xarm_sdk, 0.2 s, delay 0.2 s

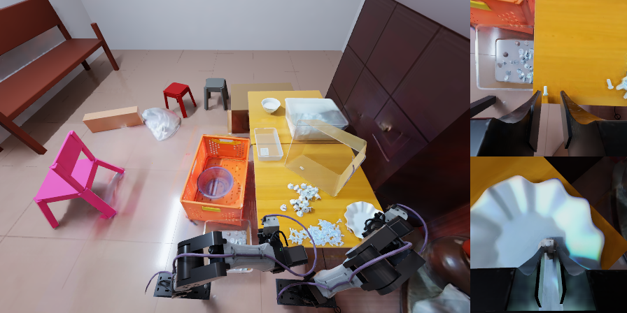R 253 -564 529, 62 -54 -57, -65 -76 1, 15. L 170 -92 535, 72 5 -69, 10 -99 4, 25. Camera -54 16 1371, 62 4 -78, 5 -100 -1
right.set_servo_cartesian([253.1, -564.3, 529.3, 178.7, -55.0, -39.5])
right.set_gripper_position(146)
left.set_servo_cartesian([169.7, -91.8, 535.1, 177.1, -46.4, 7.9])
left.set_gripper_position(244)

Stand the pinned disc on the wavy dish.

right.set_servo_cartesian([253.9, -563.9, 529.3, 177.9, -55.0, -38.6])
right.set_gripper_position(0)
left.set_servo_cartesian([166.7, -86.5, 516.6, 181.0, -44.9, 5.1])
left.set_gripper_position(254)
